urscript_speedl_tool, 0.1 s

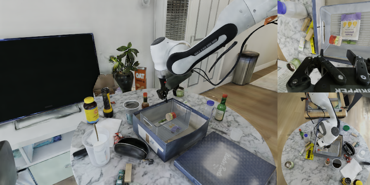R 174 417 744, 27 94 19, -81 33 -48, 65. Camera 587, -1 45 89, 100 2 0

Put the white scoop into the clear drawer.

speedl(in_tool([0.095, -0.088, -0.021, -0.11, 0.09, 0.31]), a=5)
rq_move(67)
